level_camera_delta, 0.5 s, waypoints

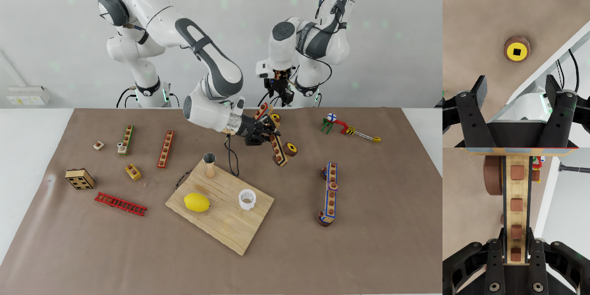R 197 727 580, 86 50 6, 48 -86 18, 32. L 244 762 806, 15 98 13, -63 -1 78, 70. Camera 897, 0 81 59, 100 -1 0

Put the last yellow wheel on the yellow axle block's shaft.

R500500500500500500468 L504593508504517493501
